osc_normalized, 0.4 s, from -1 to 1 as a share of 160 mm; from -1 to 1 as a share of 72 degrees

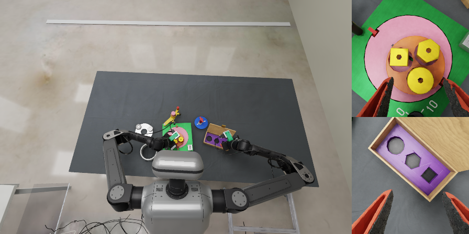R 317 -319 146, 31 13 -94, 39 -92 0, 58. L 337 33 112, 32 -38 -87, -77 -64 0, 60. Camera 78 5 1225, 37 1 -93, 3 -100 0

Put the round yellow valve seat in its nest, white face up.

[0.000, 0.000, 0.000, 0.000, 0.000, 0.000, -0.20, 0.000, 0.000, 0.000, 0.002, 0.000, -0.002, -0.23]
